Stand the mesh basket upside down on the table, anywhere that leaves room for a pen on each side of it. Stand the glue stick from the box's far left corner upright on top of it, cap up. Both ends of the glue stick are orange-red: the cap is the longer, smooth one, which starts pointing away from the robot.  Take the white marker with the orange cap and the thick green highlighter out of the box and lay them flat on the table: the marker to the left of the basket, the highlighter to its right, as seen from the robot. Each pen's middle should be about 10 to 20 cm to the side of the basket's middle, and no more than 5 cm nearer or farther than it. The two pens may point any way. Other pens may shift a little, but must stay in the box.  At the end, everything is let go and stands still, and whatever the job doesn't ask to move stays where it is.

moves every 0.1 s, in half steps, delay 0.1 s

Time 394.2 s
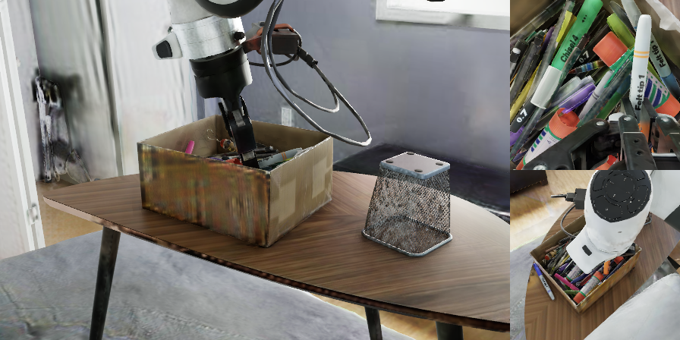C521 R502579455527596504515500401012e594498408

R516388472502536517490
R542422451502536517490
R563458437502536517490
R560484448503526512490
R568500444503526512490
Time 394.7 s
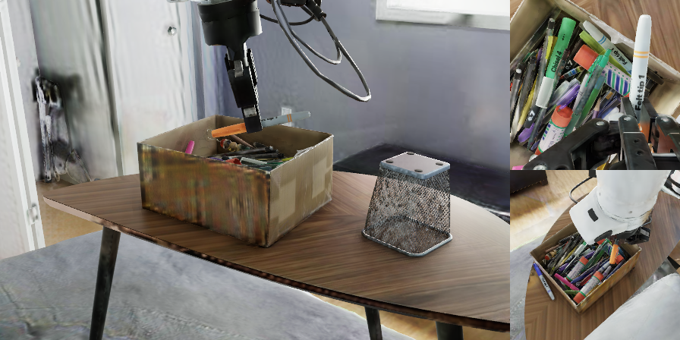C521 R504564449520598500498501400012e601492404

R573506437504526515490
R578508426505528516490
R569504439504524515490
R574502436505524516490
R575502434505526516490
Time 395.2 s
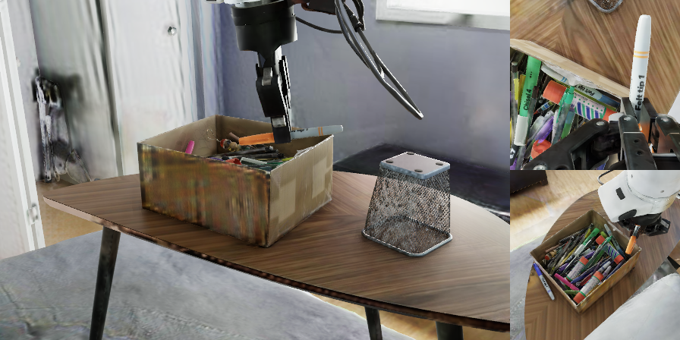C521 R513564439516599498485501401012e614482398

R580506428505530519490
R569504439505524516490
R570514440505524516490
R570524440504526518490
R572536434504528518490
